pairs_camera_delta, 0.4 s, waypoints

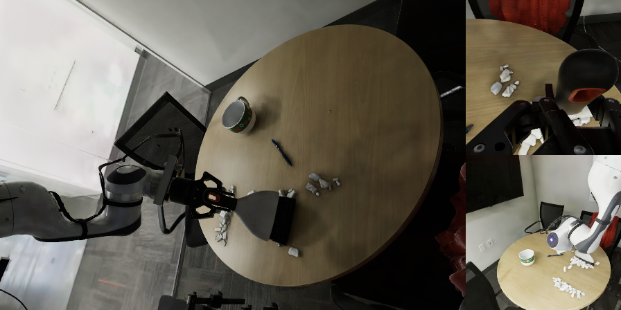R -12 129 814, 95 19 -24, -25 94 -25, 39. Camera 757, -68 -36 -64

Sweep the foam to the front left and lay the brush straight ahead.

position x=-104 y=+10 z=+108 rotation rx=+5.2 ry=-1.7 rz=+4.6 grip=-39
